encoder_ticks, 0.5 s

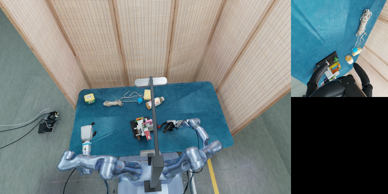R joints 23 -103 80 -77 -103 -59 42, 337 -123 82, -23 97 0, 69 16 -71, 88, tips -41 82 131, -51 153 137, -52 87 95, -55 85 65, -70 83 53. L joints -15 -72 11 -93 74 107 9, 332 409 206, 53 -50 -69, 82 7 57, 51, tips 25 94 124, 45 132 141, 38 76 82, 48 74 63, 62 70 51. Camera -181 36 1406, 54 -2 -84, -6 -100 -1
2305,876,2955,1167,872,1374,2523,88,-41,82,131,-51,153,137,-52,87,95,-55,85,65,-70,83,53,1880,1226,2175,989,2885,3261,2154,51,25,94,124,45,132,141,38,76,82,48,74,63,62,70,51

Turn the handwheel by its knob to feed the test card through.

2353,855,2961,1257,884,1390,2480,94,-41,83,131,-51,152,137,-52,87,95,-55,85,65,-70,83,53,1880,1226,2175,989,2885,3261,2154,53,24,95,124,45,132,140,38,76,82,48,74,63,62,70,51
